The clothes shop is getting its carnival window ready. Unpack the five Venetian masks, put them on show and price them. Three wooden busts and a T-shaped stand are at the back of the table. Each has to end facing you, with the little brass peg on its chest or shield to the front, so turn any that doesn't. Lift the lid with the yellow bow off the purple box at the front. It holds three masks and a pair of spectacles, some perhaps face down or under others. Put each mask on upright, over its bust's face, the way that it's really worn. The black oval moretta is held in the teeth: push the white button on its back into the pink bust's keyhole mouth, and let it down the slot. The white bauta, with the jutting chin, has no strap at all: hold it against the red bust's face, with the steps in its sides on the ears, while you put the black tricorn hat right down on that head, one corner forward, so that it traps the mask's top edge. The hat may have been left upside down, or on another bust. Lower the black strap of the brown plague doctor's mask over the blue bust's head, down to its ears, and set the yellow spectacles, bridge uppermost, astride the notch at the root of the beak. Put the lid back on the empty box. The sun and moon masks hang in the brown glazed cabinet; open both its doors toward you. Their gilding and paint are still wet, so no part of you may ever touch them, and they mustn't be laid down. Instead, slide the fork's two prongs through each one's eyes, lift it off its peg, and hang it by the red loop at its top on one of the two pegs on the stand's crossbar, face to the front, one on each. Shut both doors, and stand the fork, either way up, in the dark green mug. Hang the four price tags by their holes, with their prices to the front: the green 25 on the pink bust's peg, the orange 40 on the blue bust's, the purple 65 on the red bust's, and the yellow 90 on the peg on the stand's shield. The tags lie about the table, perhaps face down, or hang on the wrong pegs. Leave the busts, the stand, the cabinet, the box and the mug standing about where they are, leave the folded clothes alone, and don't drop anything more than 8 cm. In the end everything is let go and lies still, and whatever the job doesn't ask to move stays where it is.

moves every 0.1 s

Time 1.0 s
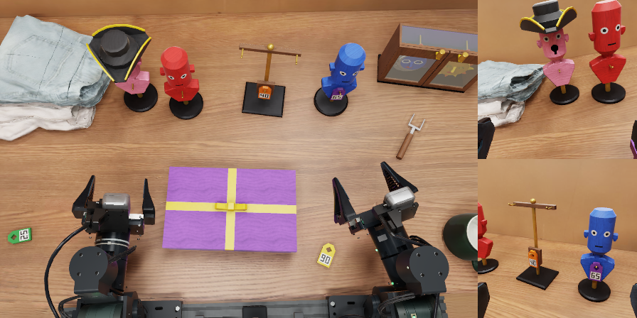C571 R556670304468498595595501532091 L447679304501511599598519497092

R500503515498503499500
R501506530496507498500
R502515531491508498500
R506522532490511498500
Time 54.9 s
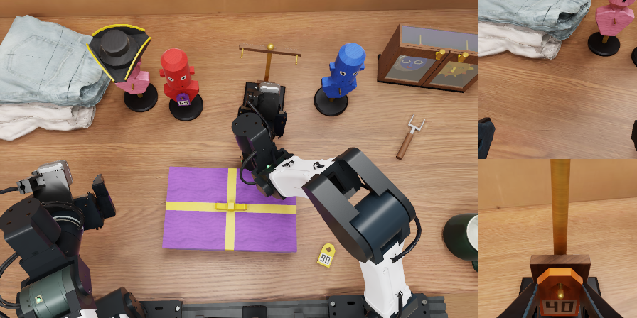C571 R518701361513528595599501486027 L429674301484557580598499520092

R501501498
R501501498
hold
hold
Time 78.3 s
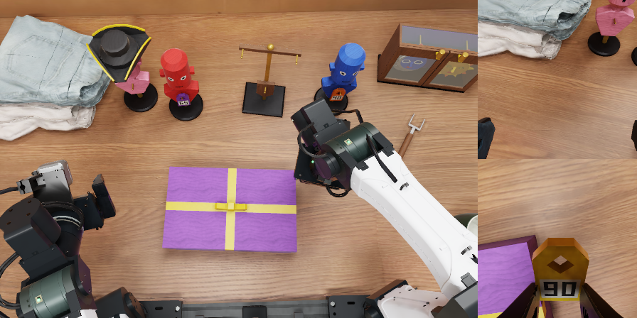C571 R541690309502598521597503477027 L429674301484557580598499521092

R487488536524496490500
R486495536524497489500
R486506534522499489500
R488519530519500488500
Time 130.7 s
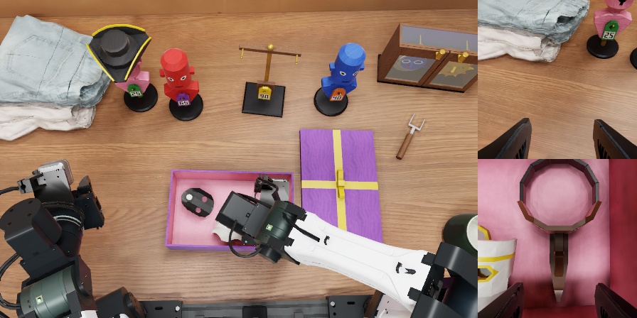C571 R518708286503596526599500489046 L429673301484556581598500520042

hold
hold
hold
R500505502
R500510504
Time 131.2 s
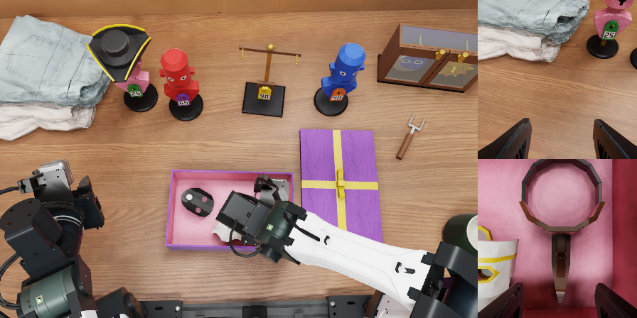C571 R517709287501596527599501489046 L429673301484556581598500520042

R502515504
R502518504
R503518503
R502516502
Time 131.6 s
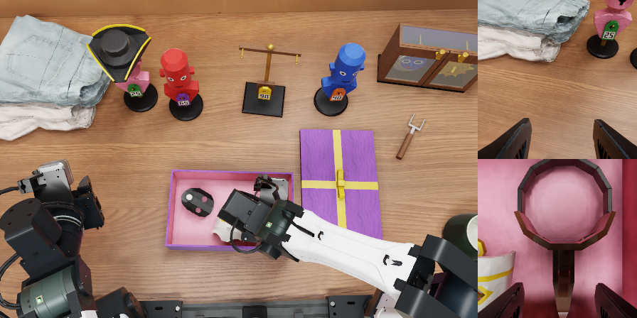C571 R517714289501596527599502489046 L429673301484556581598500520042

R502513502
R502509501
R502509501
R501510501
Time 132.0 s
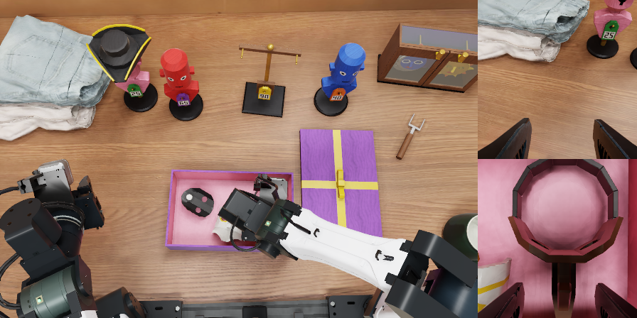C571 R517716289501596527599502489046 L429673301484556581598500520042

R502511501
R502511501
R502508500
R502506500
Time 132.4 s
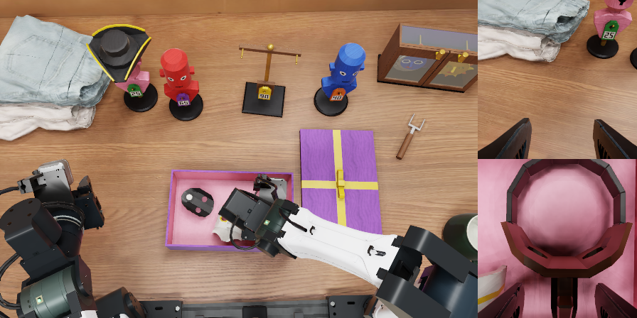C571 R517718290501596527599502489046 L429673301484556581598500520042

R502504499
R501503500
R501503499
R501503499
R501502500
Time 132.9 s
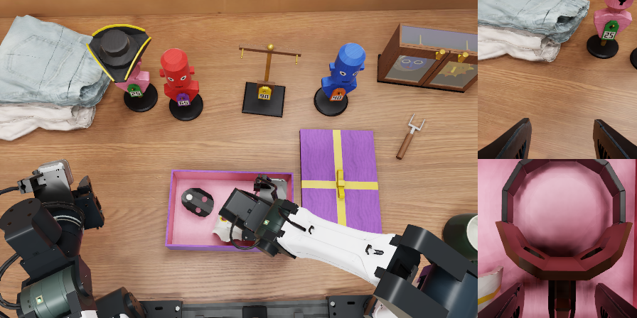C571 R518719290502596526599501489046 L429673301484556581598500520042

hold
R500501500501500500460
R500500500501500500460
R500500500501500500477
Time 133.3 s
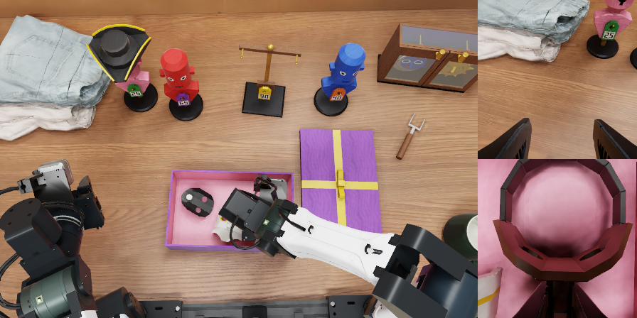C571 R518719290502596526599501489015 L429673301484556581598500520042

R500500500501500499485
R500500500501500499485
R501500500501501499485
hold
hold
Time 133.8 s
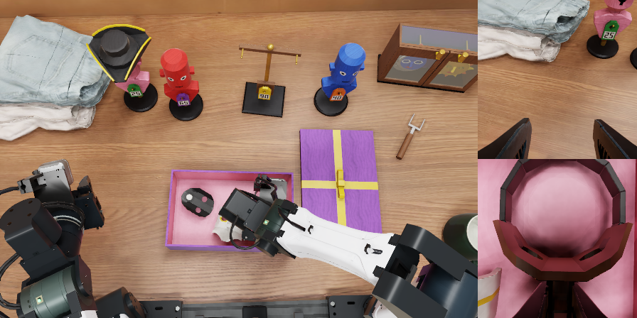C571 R518719290502596527599501489015 L429673301484556581598500520042

hold
hold
hold
hold
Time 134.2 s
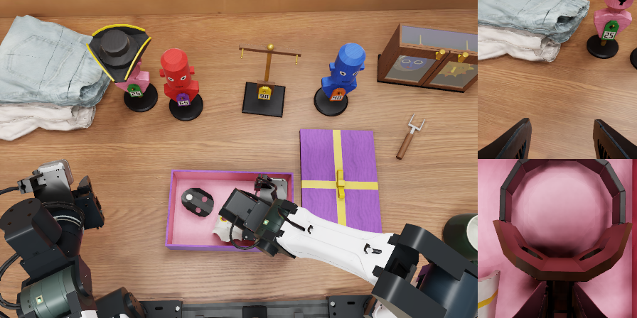C571 R518719290503596527599500488015 L429673301484556581598500520042

hold
R496488503501500502490
R491476506502500503490
R490466507502500504490
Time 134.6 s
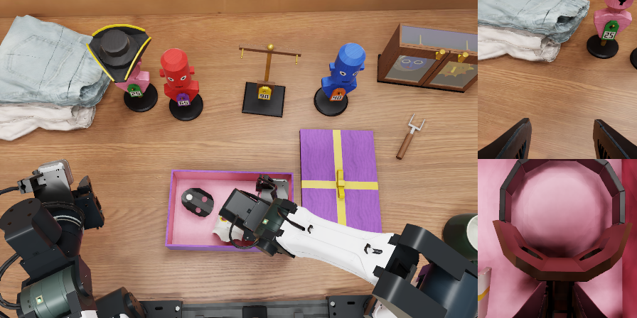C571 R519718289506597525599497488015 L429673301484556581598500520042

R486457509504500507490
R486453509505500508490
R488453508504500507490
R490452508503499506490
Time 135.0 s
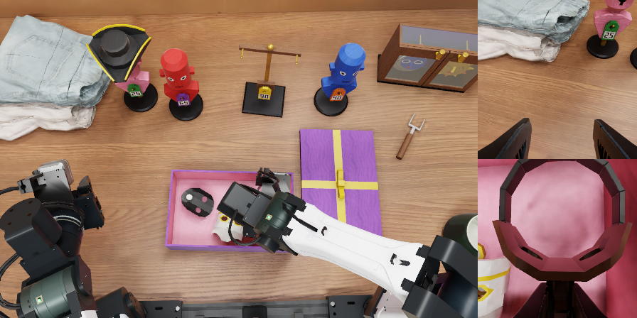C571 R519708290505596526599498488015 L429673301484556581598500520042

R492450508504499506490
R496453513504499506490
R500457518504498505490
R509459529504497504490
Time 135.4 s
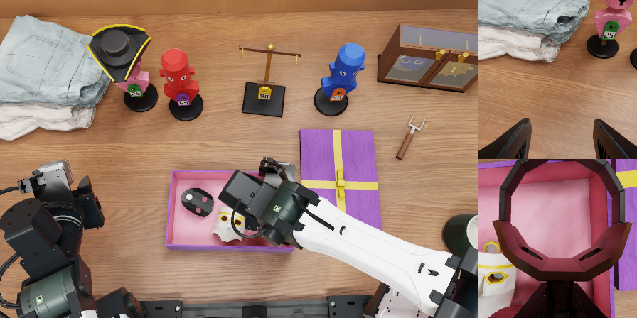C571 R520697292505596527599498487015 L429673301484556581598500520042

R515459537505496503490
R517460540505495503490
R516462538505493503490
R516464535505492503490
